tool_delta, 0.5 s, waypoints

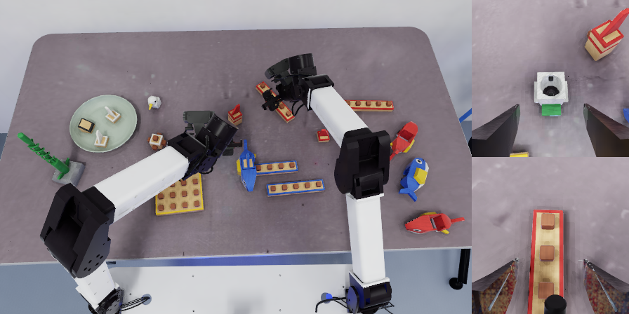R 126 836 587, -36 79 48, 80 1 59, 57. L -65 772 391, -2 80 60, 100 0 4, 56. Camera 866, 1 91 41, 100 -1 0

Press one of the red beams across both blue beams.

R502500518499501500457 L500500500500500500499
